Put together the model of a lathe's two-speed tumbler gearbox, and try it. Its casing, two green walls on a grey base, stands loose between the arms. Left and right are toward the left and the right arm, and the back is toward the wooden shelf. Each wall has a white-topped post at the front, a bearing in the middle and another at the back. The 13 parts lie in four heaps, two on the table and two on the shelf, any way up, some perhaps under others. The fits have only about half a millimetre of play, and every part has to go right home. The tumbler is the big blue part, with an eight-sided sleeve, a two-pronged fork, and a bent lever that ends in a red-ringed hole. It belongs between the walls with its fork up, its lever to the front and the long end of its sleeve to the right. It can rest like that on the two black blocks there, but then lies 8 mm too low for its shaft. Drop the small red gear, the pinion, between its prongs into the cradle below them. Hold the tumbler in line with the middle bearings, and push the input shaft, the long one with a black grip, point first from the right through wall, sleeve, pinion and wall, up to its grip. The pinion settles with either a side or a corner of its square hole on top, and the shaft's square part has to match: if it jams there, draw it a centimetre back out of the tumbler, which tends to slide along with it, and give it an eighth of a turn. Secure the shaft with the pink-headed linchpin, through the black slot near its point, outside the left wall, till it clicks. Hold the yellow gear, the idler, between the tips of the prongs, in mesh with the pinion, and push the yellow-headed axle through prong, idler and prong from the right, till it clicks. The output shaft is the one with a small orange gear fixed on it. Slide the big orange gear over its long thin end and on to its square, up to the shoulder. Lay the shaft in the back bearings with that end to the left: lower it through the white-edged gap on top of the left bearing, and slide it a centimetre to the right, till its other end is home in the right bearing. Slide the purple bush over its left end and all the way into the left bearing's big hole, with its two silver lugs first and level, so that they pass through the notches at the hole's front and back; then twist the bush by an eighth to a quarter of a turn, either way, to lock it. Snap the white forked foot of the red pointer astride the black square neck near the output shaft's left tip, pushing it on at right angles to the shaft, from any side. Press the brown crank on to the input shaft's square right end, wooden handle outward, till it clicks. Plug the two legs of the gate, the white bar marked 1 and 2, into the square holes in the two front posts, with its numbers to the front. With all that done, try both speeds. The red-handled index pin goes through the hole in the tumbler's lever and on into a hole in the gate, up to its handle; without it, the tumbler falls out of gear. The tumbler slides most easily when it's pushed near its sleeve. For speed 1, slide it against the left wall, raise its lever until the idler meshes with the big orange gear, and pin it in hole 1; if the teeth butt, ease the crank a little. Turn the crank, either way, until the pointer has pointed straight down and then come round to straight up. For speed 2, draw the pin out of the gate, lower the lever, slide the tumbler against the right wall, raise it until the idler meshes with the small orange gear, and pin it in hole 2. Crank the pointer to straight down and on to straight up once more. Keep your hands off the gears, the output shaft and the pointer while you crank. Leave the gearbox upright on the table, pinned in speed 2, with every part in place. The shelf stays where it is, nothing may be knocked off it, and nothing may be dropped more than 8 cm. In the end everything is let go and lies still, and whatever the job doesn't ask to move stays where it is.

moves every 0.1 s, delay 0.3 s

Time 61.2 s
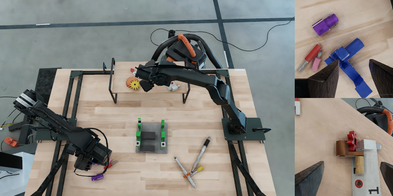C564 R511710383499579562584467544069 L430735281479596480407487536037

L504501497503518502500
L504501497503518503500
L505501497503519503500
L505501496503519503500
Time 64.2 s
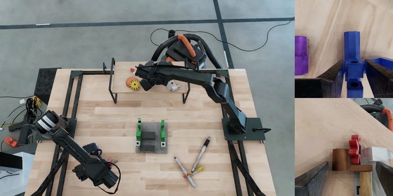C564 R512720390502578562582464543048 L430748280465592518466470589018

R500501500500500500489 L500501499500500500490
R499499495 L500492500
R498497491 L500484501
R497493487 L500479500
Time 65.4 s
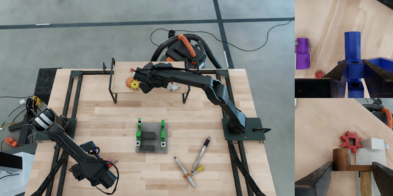C564 R511715384502578562582463543048 L430740280465592518467470589018

R501494499
R500496499
R501496499
R500497499
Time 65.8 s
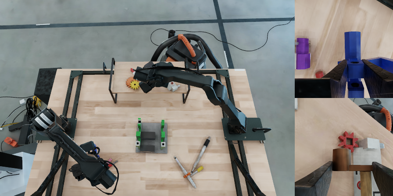C564 R511713383502578562582463543048 L430740280465592518467470589018

hold
hold
hold
hold
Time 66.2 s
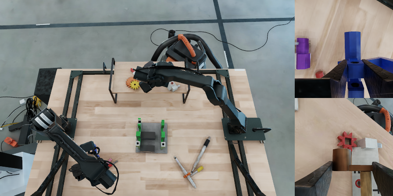C564 R511711383503578562582463543048 L430740280465592518467470589018

R509498489497496503490 L507487503499497498490
R519497479494492505490 L513473506498493497490
R523497474492491506490 L515468507498491496490
R523500474493491506490 L518473505497492494490
R524503473493491506490 L522478502495493493490
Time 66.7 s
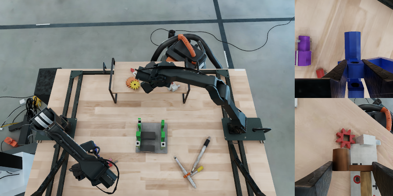C564 R515711379497581559581468548048 L432735281467593515462472588018

R525505472493491505490 L524479501495493492490
R516503483496494503490 L515487501497495495490
R515506483496495503490 L515488501497496495490
R520510479495493504490 L521486502496494494490
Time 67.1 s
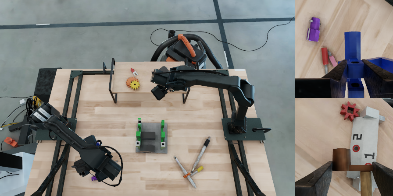C564 R523711370485585551578478559048 L440726282473596508452480585018

R524513474495491505490 L527483502495493492490
R515509483497494504490 L517490501497495495490
R514512485497495503490 L517489502498495495490
R517517481496494504490 L522487504497493494490
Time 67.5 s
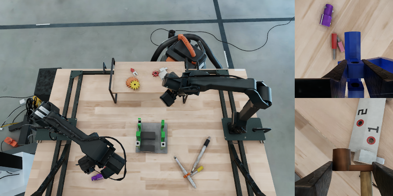C564 R531713362476587544573487567048 L448721282481598501444489582018

R520522477495492504490 L528483505496492492490
R513514485496494503490 L518490504497495495490
R512517487497495503490 L518490505497495495490
R513522484497494504490 L523488508497493494490
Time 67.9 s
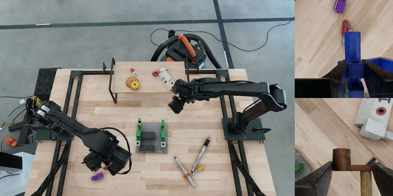C564 R538719354468587537568494573048 L456715283490599495436497577018

R517529481496493503490 L528485509497491493490
R510518488498495502490 L519491506498494496490
R509520490498496503490 L518492507498494496490
R510526488497495504490 L523491511497493495490
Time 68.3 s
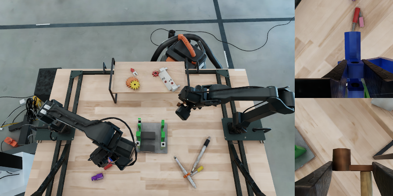C564 R543727348461587530562501578048 L465711286498600490430506571018

R513533486497494503490 L528489514497490494490
R508521490498496502490 L519493509498493497490
R507522493499496502490 L517496511498493498490
R507528492498495503490 L521498517498490498490
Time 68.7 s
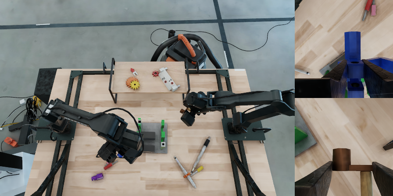C564 R549738342455586523556507583048 L475706291507599487423514562018

R508532491498495502490 L523497519498488497490
R504529495499497501490 L520503522498487500490
R501528498 L518509526497484503490
R500523499 L511508518495466506490
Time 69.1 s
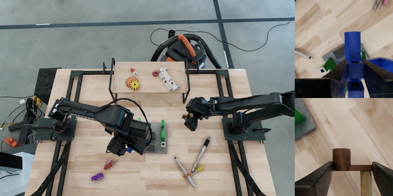C564 R551747340452586519552510585048 L482705296512598486417517552018

R500516500 L503503505493450507490
R500507500 L499501497491443508490
R500502500 L500501499491442508490
L500500501491443508490
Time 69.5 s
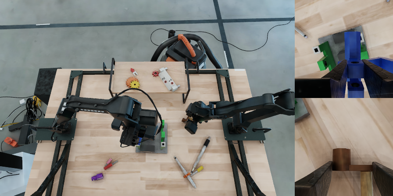C564 R552756339451585518550511586048 L488707303512598486403515519018

L500500500491443508490
L500501499491442508490
L500500499491443508490
L503510508494459507490
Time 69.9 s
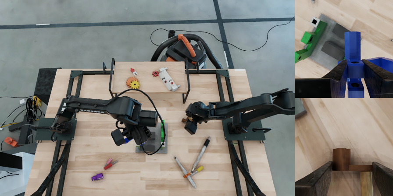C564 R552757339451585518550511586048 L488707303513598487425501434018

L505519517497477506490
L514524519498487502490
L519521513498488497490
L519518509499490496490
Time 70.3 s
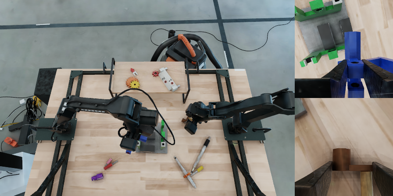C564 R552757339451585518550511586048 L488709305512599488473491404018

L515515506499493497490
L511512505499495497490
L509511504499496497490
L507510503499496498490
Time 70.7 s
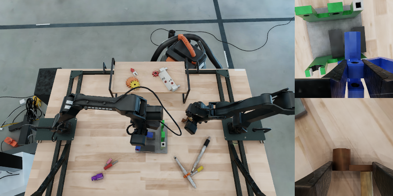C564 R552757339451585518550511586048 L495718310516598488488490401018

L505507502499497499490
L504505502500498499490
L503505501500498499490
L503505501
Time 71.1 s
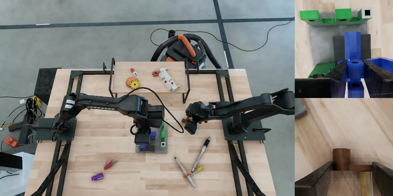C564 R552757339451585518550511586048 L498722312520597488493490401018

L503505501499498500490
L503504501
L503504501500498499490
L501503501
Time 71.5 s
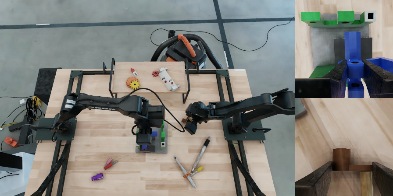C564 R552757339451585518550511586048 L500723313521597488495489401018

L500502500
hold
hold
hold
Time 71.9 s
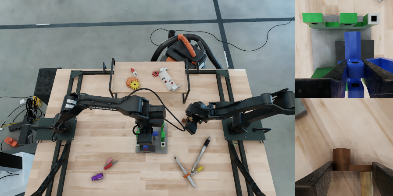C564 R552757339451585518550511586048 L500725313522597489497489401018

hold
L497500501500500499490
L496500501500500498490
L496500501500500498490
L498502500
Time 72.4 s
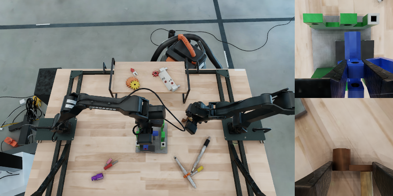C564 R552757339451585518550511586048 L500725313523597489497489401018

L499504500
L500505500
L500504500
L500504500
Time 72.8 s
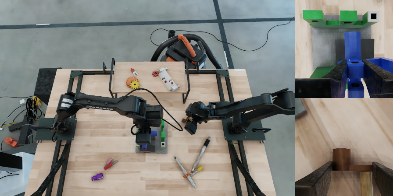C564 R552757339451585518550511586048 L499725313525596489497489401018

L500504500
L500505500
L501503500
L501504500
